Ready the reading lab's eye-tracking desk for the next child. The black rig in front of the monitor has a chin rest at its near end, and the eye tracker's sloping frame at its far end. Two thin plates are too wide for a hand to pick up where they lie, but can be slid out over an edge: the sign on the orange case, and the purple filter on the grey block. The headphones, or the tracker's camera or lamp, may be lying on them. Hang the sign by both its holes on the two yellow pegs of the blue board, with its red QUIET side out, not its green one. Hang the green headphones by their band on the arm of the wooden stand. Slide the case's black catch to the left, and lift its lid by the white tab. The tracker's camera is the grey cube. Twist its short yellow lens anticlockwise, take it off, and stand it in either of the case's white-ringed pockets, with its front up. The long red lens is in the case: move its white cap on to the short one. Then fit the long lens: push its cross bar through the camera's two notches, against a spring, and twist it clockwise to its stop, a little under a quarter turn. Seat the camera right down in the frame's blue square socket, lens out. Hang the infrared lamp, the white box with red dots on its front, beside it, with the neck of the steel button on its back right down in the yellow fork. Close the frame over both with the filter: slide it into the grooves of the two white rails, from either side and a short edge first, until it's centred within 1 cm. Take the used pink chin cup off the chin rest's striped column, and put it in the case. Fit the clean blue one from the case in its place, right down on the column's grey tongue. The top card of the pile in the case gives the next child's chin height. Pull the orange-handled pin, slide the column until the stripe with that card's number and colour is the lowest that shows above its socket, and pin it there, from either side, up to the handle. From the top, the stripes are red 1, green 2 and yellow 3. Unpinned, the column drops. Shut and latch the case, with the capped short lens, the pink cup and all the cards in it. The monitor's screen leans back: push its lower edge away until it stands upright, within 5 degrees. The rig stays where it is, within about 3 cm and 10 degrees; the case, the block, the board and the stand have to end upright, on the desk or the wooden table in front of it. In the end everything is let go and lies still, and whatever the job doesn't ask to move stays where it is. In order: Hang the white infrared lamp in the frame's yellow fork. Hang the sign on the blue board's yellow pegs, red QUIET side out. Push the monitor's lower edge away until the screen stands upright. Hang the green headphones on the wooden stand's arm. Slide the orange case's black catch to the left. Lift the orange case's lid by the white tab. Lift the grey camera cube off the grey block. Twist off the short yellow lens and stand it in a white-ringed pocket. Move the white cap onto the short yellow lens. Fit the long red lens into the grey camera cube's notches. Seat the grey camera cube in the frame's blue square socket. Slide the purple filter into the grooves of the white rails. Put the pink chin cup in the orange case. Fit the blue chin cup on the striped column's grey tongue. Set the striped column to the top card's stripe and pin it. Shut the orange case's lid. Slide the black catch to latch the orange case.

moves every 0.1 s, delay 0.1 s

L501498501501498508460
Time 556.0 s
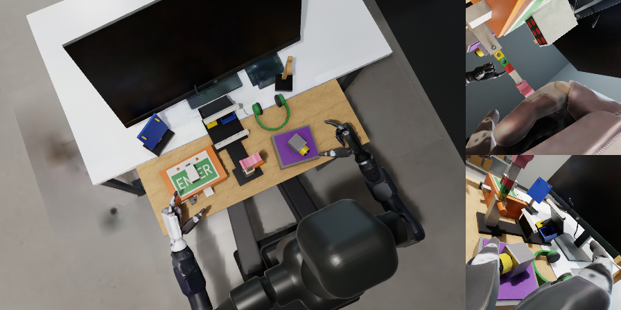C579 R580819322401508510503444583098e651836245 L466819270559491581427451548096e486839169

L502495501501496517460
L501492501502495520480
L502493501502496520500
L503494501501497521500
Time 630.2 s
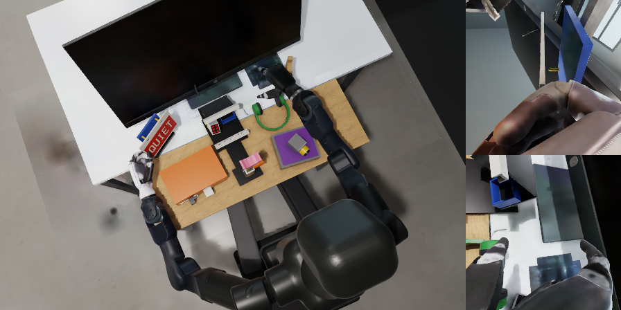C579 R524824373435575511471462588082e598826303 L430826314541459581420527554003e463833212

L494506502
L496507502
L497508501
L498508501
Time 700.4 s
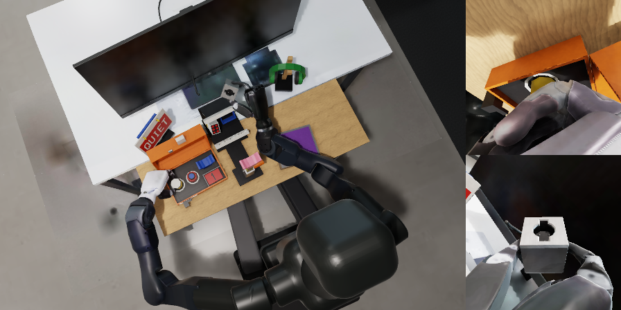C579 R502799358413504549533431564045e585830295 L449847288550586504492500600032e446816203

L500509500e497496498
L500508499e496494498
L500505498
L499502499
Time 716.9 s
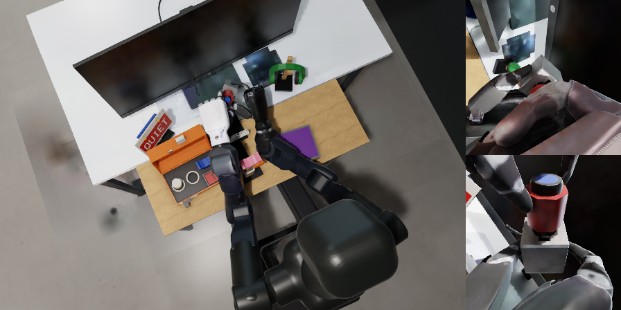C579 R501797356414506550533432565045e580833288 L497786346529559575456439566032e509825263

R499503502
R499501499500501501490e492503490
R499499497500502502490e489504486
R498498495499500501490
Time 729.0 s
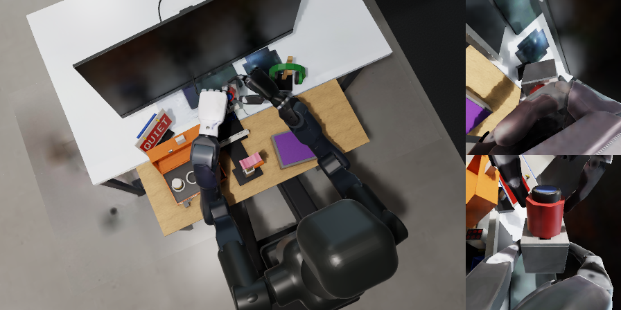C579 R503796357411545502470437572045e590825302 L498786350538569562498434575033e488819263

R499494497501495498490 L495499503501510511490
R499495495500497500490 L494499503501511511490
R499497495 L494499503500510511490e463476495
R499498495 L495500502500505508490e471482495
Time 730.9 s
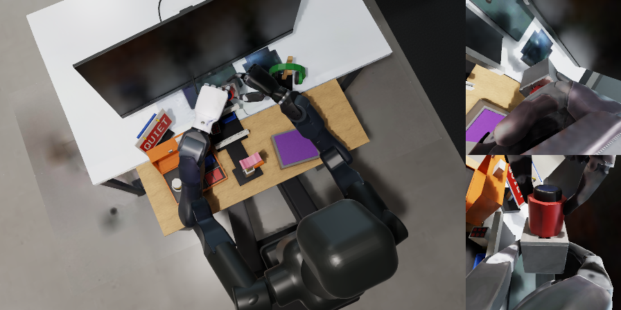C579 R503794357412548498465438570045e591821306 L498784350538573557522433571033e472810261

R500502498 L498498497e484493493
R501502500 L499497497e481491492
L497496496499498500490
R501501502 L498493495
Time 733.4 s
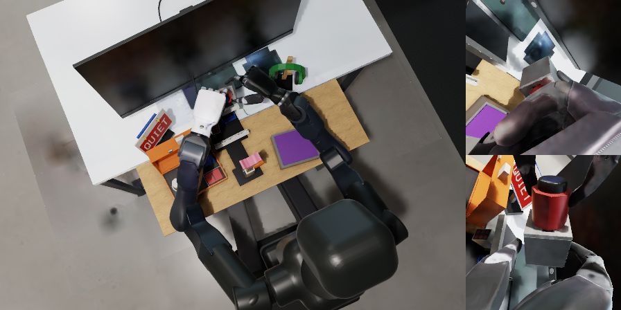C579 R502794355413549496462438568052e591822306 L496783347536573557518434573033e467808258

R499497497 L502502500
R499497497 L502502500
R499497498 L502501500
R503497499
R507495499
R514492500 L499507486498500500490
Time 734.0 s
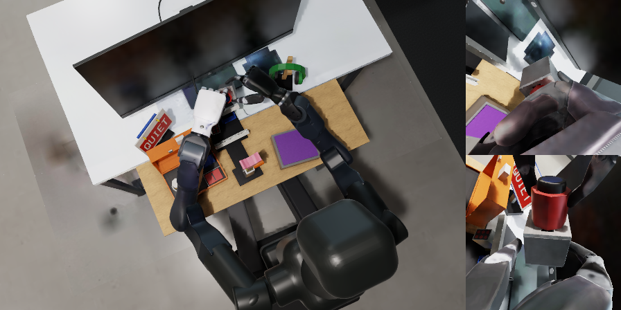C579 R503794355413548496462437568052e591821306 L496783347536574557518434573033e466809258

R520489501 L498513472496501501490e485507480
R523489503 L496516465494501501490e482509474
R519491508500503501500 L494517475494500502490
R524500508499507502500 L496522475493501501490
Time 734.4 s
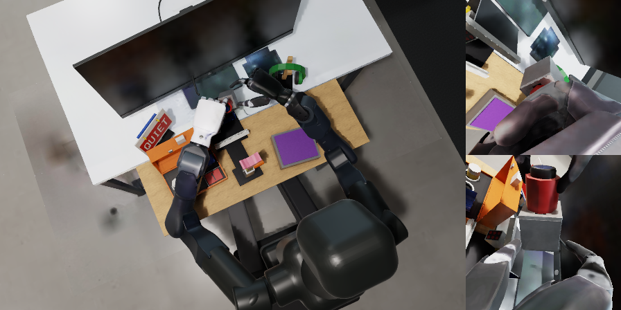C579 R508791353413549493459439568053e595822306 L496784338537575555519436575033e463811252

R525513494497506500500 L496521471494501500490
R527523488495506499500 L496519466495501500490
R520519493496504499500e506520480 L493514477497499500490
R520521492496504499500e503521477 L495520483497498498490
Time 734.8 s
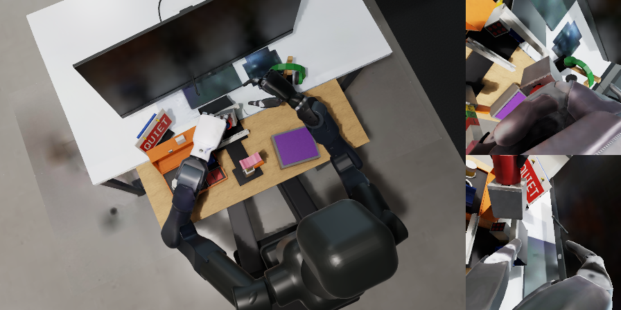C579 R517794352413548499466441573053e601827302 L496791327537579548522442578033e460815244

R521523488495505500500 L496528484496498496490
R522529483494506500500 L497535482495499495490
R516523489495505500500 L497526488496499496490
R517522489495504500500e497519471 L499527498498497497490
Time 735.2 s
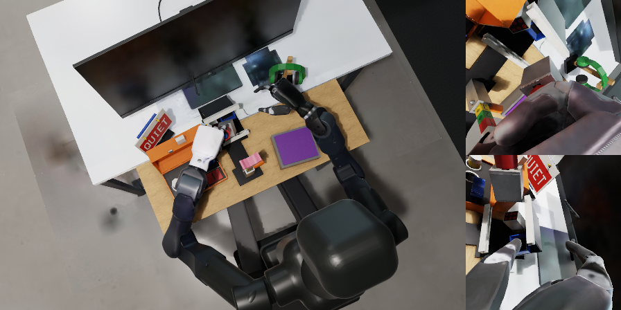C579 R526802349413549503471445578053e604834293 L495801321540580546518444581033e460821237

R520523487495505500500e495521466 L501531506501494498490
R522527483494506501500 L504539509500493499490
R514521486495504500500 L507530504499497498490
R516521489495505500500 L508523504500497502490
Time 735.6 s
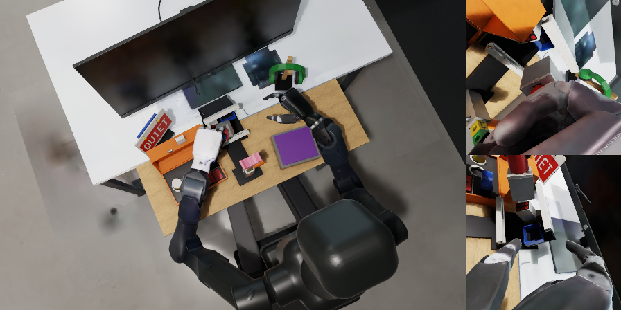C579 R533809345414550507477449583053e605841282 L494811323537578550511443582033e465828233

R521523488495506500500e493515465 L507519509503493507490
R525528485493507499500e491516458 L510522510503492508490
R514519487494504501500 L512516505501497504490
R514518487495503501500 L510513504501497504490
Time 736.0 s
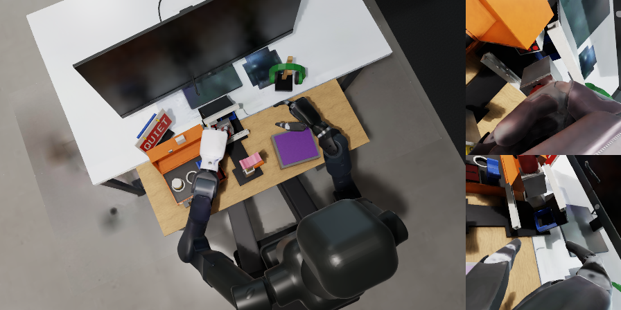C579 R541818341415552510483455588053e605845271 L496818327525579555510441580033e471833232

R520522487496505500500 L506512507503493507490
R525527485495507500500e494509460 L508516508503492508490
R516520488496505500500e486506469 L511512504502497504490
R514519487494504501500 L510512505502497504490
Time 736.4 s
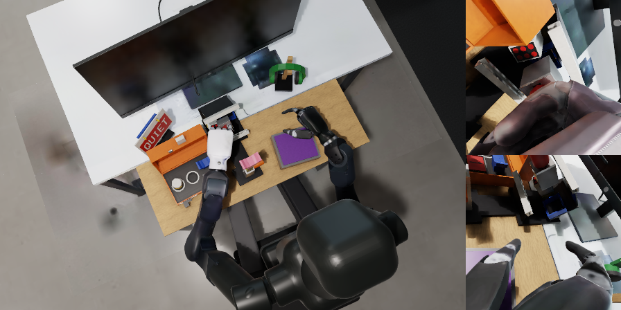C579 R549825337416553514489459591053e606848261 L498823329512579560510439578033e476836232

R517521486495505501500 L505513507503493508490
R523525486495506500500 L506516507502493508490
R517519488495504500500 L511512505501497504490
R514515490496504500500e496501479 L507511506500498502490e517507501
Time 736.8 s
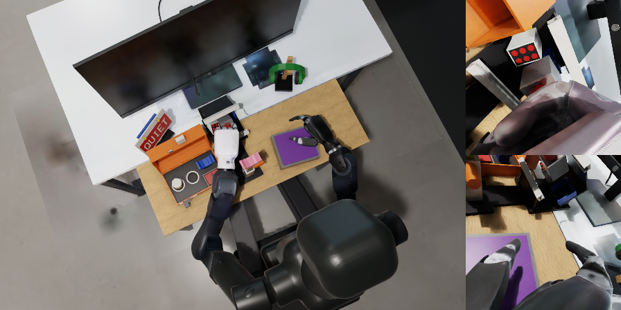C579 R556833333417554515495465594053e605850251 L501827332500577564511436576033e482839233

R512513491497504500500e494501481 L502509507500497501490e516506502
R510513491497503500500 L502508506500498500490
R508511492497502500500 L503507505
R507509494498502500500 L501506504500499502490
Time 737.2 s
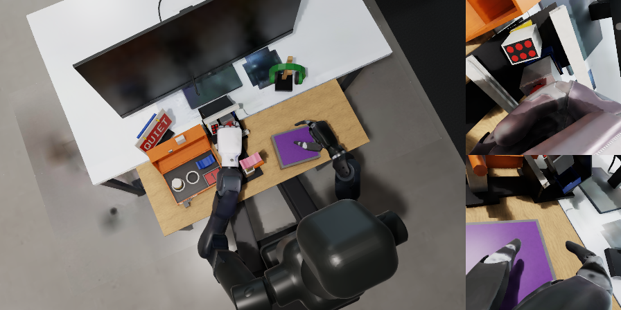C579 R561838331418555517499469595053e606850245 L502830334497576564509436576033e486840234

R505506495 L501505503
R504505495499502500500 L502504503
R505505496 L502503503e510503500
R505505496 L502503503501499501490e511504501
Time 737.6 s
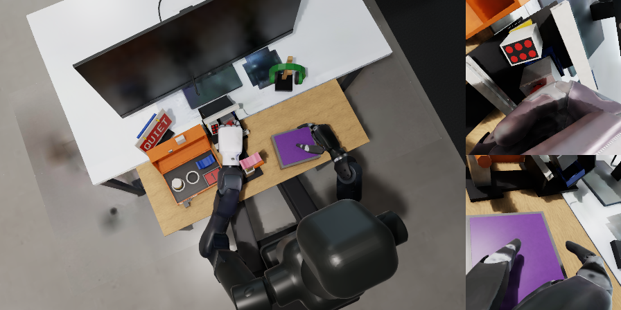C579 R563840329419556518501471596054e606850242 L502831336495576564510436576033e487840234

R505505497499502500500 L502503503
R502503498 L501504501
L500502500
hold
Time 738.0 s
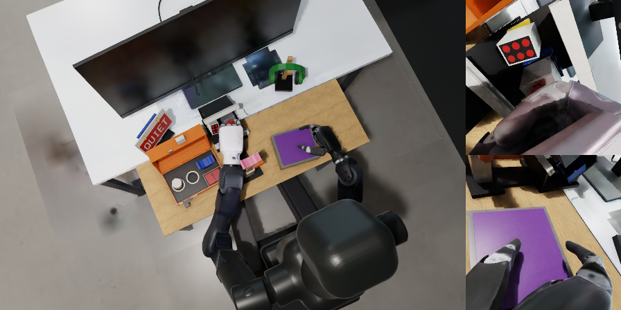C579 R565842328419556518502472596054e607850240 L502832336495576565510436576033e490841234

hold
hold
hold
hold
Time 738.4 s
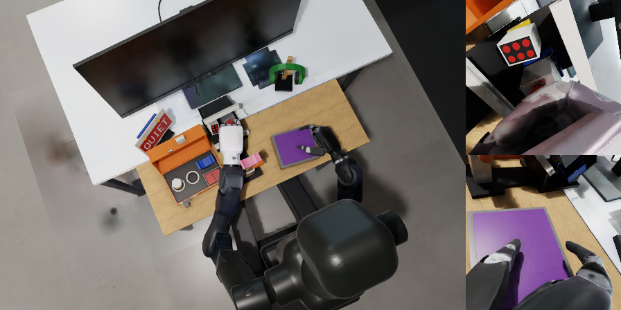C579 R564842328419556518502472596054e606850240 L502832336495576565510436576033e490841234

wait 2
L501502502501501500490
L502504504
L502507505501502499490
L503506505501502498490
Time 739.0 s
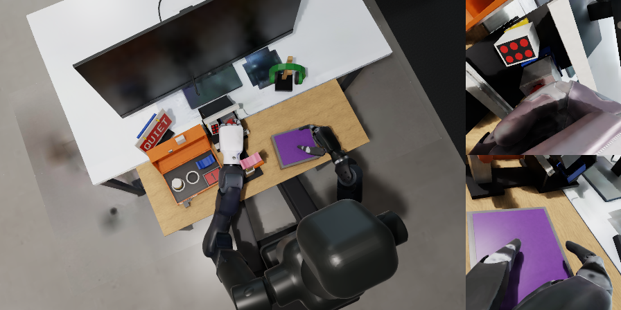C579 R564842328419556519503472596054e606850240 L503833337495575566510434575033e490841234

L501504503
L501502501
hold
hold
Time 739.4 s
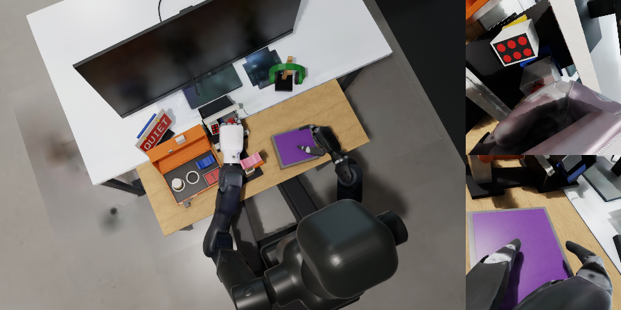C579 R565842328419556519503472596054e606850240 L503834338496574567511434574033e490841234

L500502502
L499503504500501500490
L498504505
L497504506
L497503505
